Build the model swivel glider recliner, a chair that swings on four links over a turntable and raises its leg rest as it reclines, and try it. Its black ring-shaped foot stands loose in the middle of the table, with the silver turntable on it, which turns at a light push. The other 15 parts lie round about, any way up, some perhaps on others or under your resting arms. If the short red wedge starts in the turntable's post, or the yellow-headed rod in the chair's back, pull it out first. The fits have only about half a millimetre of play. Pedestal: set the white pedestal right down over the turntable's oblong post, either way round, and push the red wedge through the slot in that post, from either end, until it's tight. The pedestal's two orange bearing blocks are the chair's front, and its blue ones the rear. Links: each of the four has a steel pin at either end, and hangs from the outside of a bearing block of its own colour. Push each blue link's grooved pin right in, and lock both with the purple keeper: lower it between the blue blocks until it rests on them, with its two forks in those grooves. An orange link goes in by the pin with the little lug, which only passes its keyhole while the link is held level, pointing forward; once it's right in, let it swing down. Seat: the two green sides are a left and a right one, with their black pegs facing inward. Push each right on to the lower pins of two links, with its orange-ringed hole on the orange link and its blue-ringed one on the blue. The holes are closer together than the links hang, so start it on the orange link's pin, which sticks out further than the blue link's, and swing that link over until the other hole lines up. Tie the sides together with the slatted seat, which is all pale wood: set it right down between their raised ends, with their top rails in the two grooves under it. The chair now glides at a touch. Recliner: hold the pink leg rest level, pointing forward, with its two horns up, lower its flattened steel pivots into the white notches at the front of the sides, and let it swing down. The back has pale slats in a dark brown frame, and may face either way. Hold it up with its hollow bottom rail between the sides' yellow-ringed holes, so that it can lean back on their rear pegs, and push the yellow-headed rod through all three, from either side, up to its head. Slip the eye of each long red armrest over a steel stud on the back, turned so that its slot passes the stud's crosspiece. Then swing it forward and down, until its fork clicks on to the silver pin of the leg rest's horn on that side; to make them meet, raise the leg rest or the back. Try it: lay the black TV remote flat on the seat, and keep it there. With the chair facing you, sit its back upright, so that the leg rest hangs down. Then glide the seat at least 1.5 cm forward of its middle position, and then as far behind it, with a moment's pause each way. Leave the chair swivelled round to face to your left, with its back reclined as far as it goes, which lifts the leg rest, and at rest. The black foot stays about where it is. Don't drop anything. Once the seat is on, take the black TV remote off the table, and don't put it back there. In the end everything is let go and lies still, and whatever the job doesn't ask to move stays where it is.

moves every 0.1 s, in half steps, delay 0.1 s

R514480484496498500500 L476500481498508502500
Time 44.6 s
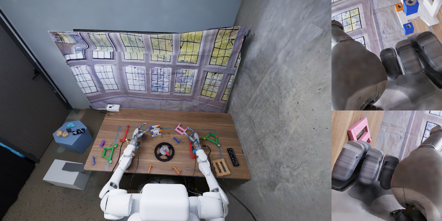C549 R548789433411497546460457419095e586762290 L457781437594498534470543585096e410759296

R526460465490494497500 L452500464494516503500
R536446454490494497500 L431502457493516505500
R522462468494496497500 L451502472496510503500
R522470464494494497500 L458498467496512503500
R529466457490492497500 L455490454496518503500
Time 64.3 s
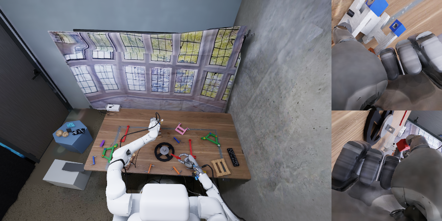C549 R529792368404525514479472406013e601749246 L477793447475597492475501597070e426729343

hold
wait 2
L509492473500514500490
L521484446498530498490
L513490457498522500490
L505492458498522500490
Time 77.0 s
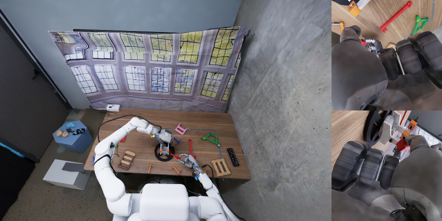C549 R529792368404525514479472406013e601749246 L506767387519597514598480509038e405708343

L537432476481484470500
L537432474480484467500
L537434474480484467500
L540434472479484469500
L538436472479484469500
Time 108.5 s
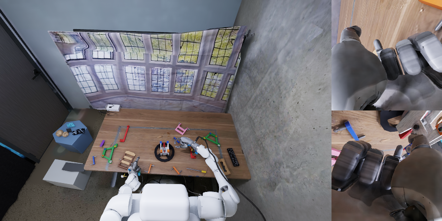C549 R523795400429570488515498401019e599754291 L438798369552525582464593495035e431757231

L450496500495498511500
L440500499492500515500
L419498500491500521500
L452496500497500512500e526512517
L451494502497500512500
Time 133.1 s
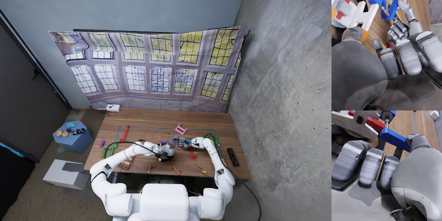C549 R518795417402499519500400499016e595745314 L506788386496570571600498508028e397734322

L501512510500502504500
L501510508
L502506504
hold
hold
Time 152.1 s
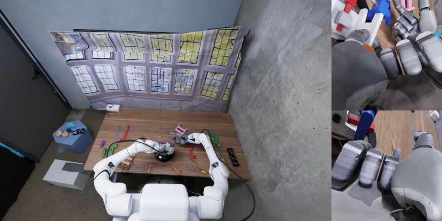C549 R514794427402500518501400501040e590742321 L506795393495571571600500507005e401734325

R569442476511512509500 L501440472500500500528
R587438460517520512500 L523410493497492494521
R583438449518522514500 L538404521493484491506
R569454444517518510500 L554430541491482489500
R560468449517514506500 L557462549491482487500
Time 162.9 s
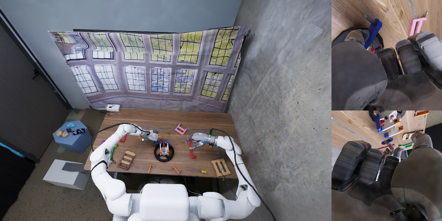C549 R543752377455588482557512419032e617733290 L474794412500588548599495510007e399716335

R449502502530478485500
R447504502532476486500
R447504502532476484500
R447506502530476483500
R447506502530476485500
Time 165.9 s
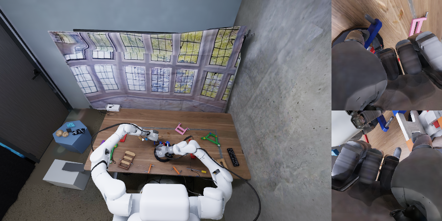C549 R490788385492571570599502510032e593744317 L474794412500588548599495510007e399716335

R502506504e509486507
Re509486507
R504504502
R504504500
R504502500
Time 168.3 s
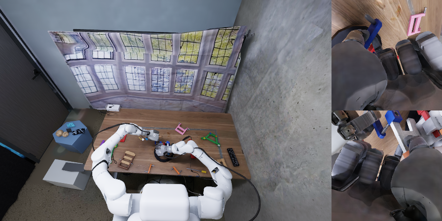C549 R489795390495571571600500507005e592743319 L476794413504587549599492507007e400717336

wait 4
R498502502
R500502500
R500500500
hold
hold
hold
L500502498500496498495
L502502498
L500502498
L504498502
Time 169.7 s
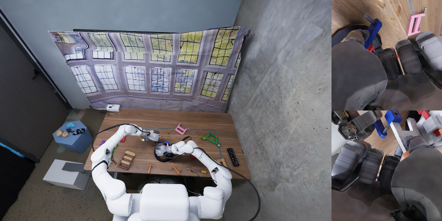C549 R489795390495571571600500506005e592743319 L476795412504587548599491508007e400717336

L506498503
L508498503
L512498501
L510498501
L508498501
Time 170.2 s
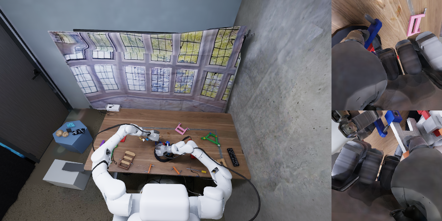C549 R489795390495571571600500506005e592743319 L477795413503587549599492508007e400717336

L508498499
L506498501
L504498500
L504500500
hold
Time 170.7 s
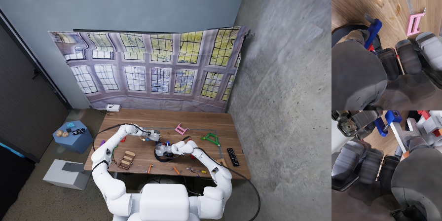C549 R489795390495571571600500506005e592743319 L478794413504587549599491508007e400717336

hold
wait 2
L508500501
L518500500
L514498500
L514498500
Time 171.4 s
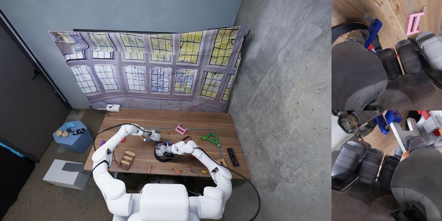C549 R489795390495571571600500506005e592743319 L480794413504587549599491508007e401718336

L514500502
L516498502498502500495
L514498500
L516498500
L516498500
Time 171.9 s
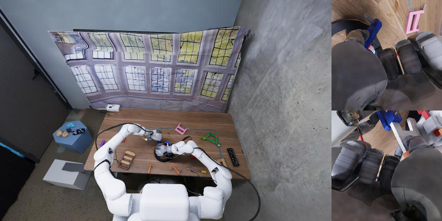C549 R489795390495571571600500506005e592743319 L483794413504588548599491508007e403718338

L510498501
L504498500
L504498498
L504498498
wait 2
L502498500500500500529
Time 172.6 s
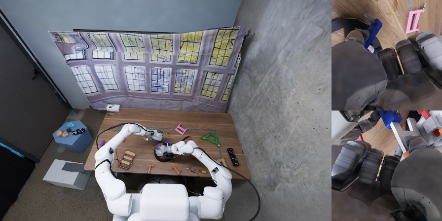C549 R489795390495571571600500506005e592743319 L484794413504588548599491508007e404718338

L502498500500500500529
L502498500500500500519
L496502502
L496502502
hold
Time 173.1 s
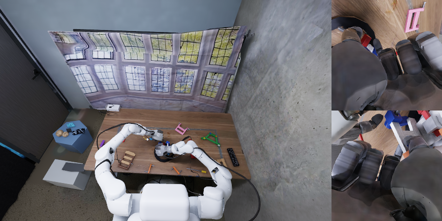C549 R489795390495571571600500506005e592743319 L485794413504588548599491508030e404718338

hold
hold
hold
hold
hold
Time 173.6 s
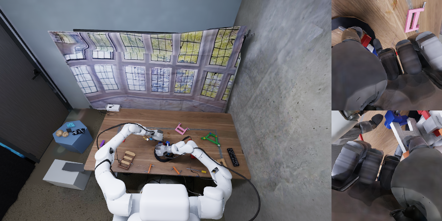C549 R489795390495571571600500506005e592743319 L485794413504588548599491508030e404718338

hold
hold
hold
hold
hold
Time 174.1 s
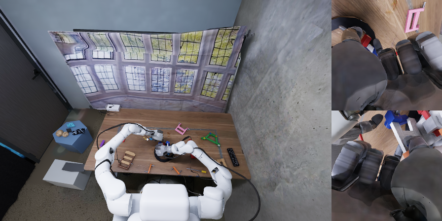C549 R489795390495571571600500506005e592743319 L485794413504588548599491508030e404718338

hold
hold
hold
hold
hold
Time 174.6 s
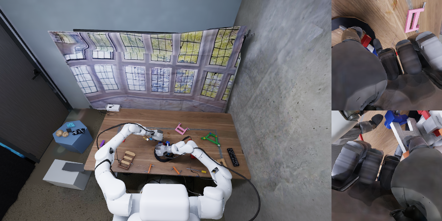C549 R489795390495571571600500506005e592743319 L485794413504588548599491508030e404718338

hold
hold
hold
hold
hold
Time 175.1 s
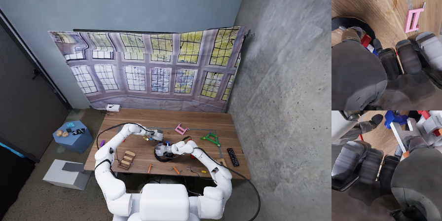C549 R489795390495571571600500506005e592743319 L485794413504588548599491508030e404718338

hold
hold
hold
hold
hold
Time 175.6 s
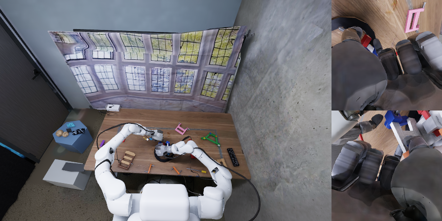C549 R489795390495571571600500506005e592743319 L485794413504588548599491508030e404718338

hold
hold
hold
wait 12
R500500500500500500529
R500500500500500500529
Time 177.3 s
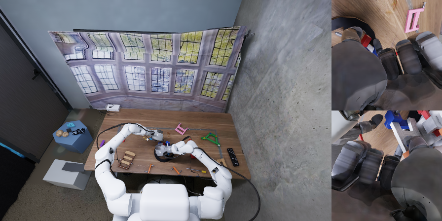C549 R489795390495571571600500506008e592743319 L485794413504588548599491508030e404718338

R500500500500500500520
hold
hold
hold
hold
R500500500500500500469 L500472486
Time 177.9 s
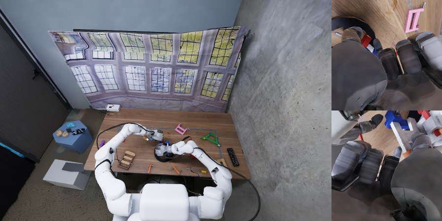C549 R489795390495571571600500506029e592743319 L485794413504588548599491508030e403718338

R500500500500500500469 L497446471
R500500500500500500494 L499450476
R502472486500500500529 L476454483501490494514
R501442472500500500529 L454450482497480488514
R506426468497506508520 L433460488498470482507
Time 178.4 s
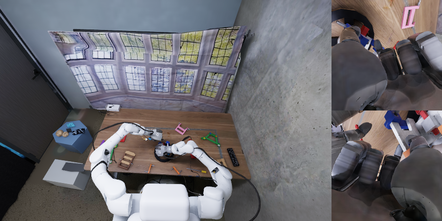C549 R489790387495571570600500506027e594743318 L481782408505588547598487514042e395716331

R519436476492512513500 L420480494498464482500
R534468486487520521500e545496457 L416496492496462481500
R537492492485526524500e547502441 L416500492494462481500
R542512489481528524500 L416504492494464481500
R538512482481528524500 L418506492494464481500
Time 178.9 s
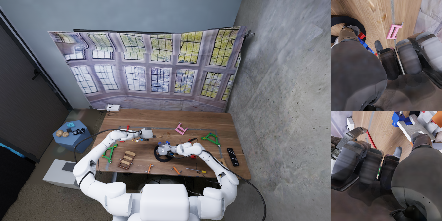C549 R495782384494577564598516491029e601742311 L466777408506588548587472541042e381715314

R540510485481530522500 L420508493494464483500
R540510485482530520500 L421508491496464483500
R542512485482532520500 L421510491496464481500
R544512483482532518500 L421514489494464481500
R528510487489520511500 L421518489494464481500
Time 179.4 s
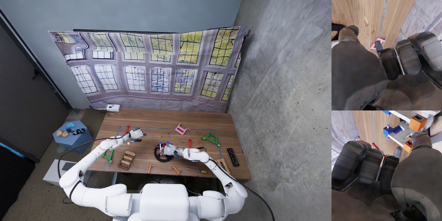C549 R504783381494585553588530462029e608743295 L447776408507588548563459566042e374709298

R511506493498506504500 L425518489494464481500
R500502496 L425524487494464481500
L423530483492462479500
L413534484491456477500e499514437
L405536483491454475500e499510439
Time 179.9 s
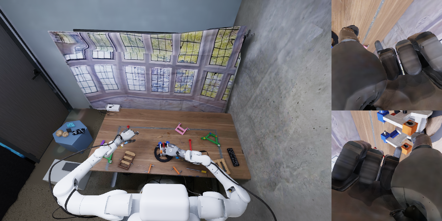C549 R506784380494586551584532457029e610743290 L432776409507587548537453580042e372707287

L401536482491452473500
L404538480491452475500
L412542479490458479500e507570424
L424534481492462479500e514594419
L428518493497460473500
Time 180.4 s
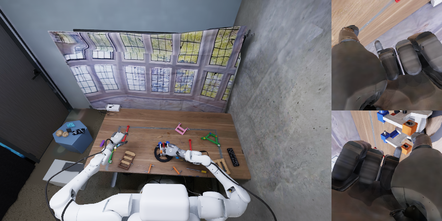C549 R506784380494586551584532457029e610743290 L411782407506589546498454589042e373713275

L427504501501462476500
L430510498499464478500
L430514496497462477500e520548464
L430514498497462477500e522548468
L430510500499462478500
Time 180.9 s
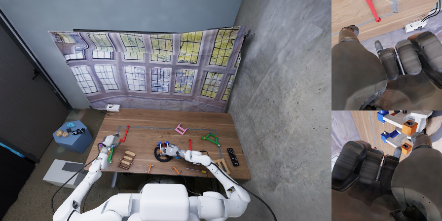C549 R506784380494586551584532457029e610743290 L393785407507588546461460583042e376726264

L429508502501464478500
L431512502501464478500
L429516502499462478500
L430520500497462477500
L432520500499464478500
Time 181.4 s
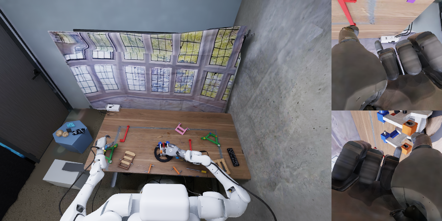C549 R506784380494586551584532457029e610743290 L373789407508588547428473564042e381735261

L431522502499464478500
L457516503500478486500
L459516503499478488500
L445522502498470484500
L458518501500476486500
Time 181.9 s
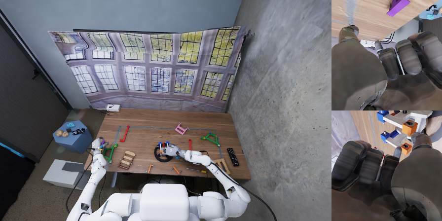C549 R506784380494586551584532457029e610743290 L361793407509587548413483547042e385741264

L461518505502478486500
L449528504500472484500
L458526501498476486500
L471526509499482488500
L475532509501484490500
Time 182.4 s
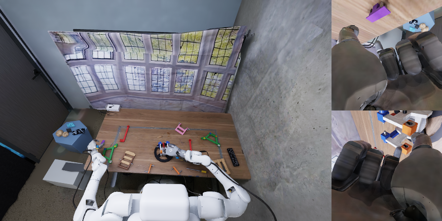C549 R506784380494586551584532457029e610743290 L349799407509587549404494527043e389747270

L473538505499484490500
L481532506499488492500
L485522506501490494500
L495520505500496496500
L502520504
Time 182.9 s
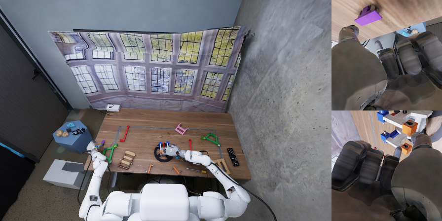C549 R506784380494586551584532457029e610743290 L344806408508587549402499518043e392750275

L503520504
L503520504
L503518504
L502518504
L502514502
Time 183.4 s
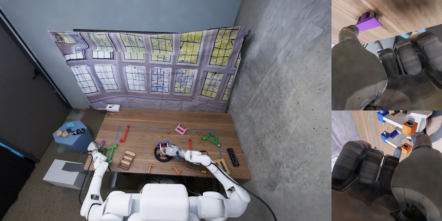C549 R506784380494586551584532457029e610743290 L344810409509587549402500518043e393751277

L502508500
L504504500
L502502500
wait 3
L503512508
L504520515
L504518515502502500500
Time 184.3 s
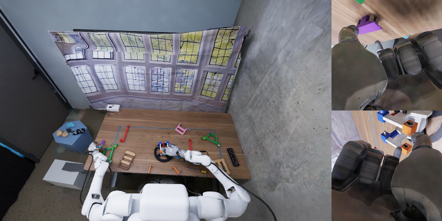C549 R506784380494586551584532457029e610743290 L344813410509587549402500518043e394752279

L503514512
L501514510
L503514508
L503512510
L501508506
